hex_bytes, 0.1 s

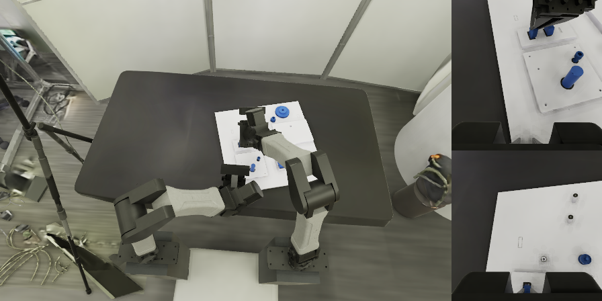R 64 894 513, -30 74 60, 95 22 21, 6. L 31 915 322, 7 67 74, 100 -1 -9, 15. Camera 934, 0 88 47, 100 0 0

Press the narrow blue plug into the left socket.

8007EC80A7C98047EBFFF80080080080180B801CDB
